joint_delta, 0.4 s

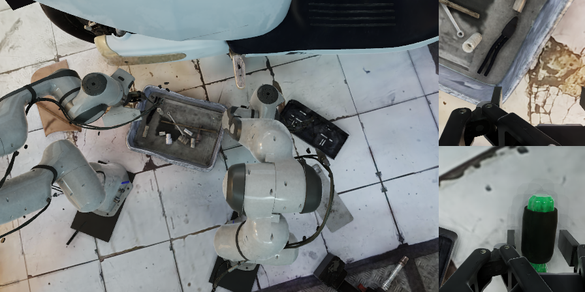R joints 14 16 2 -143 5 161 2, 455 -168 22, 1 5 -100, -14 99 5, 53. L joints -34 -41 45 -173 48 138 -65, 314 311 136, 12 5 -99, -51 86 -2, 89. Camera 118 -171 1338, 13 8 -99, 35 -94 -3

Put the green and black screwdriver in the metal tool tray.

R492501507497508513485461
